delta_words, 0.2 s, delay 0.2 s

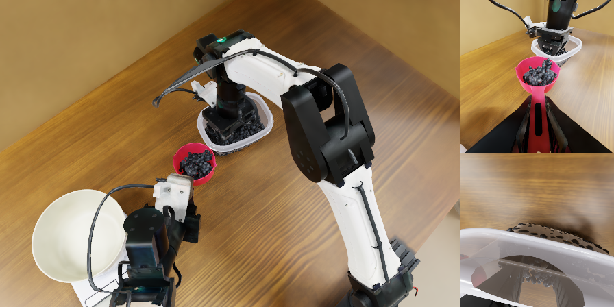R -8 720 392, -6 99 -12, 74 12 67, 28. L -91 664 229, 18 47 87, 98 0 -21, 19. Camera 745, 0 90 43, 100 0 0

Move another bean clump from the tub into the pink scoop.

R right 1 up 2 tipaway 0 close 1 L close 19
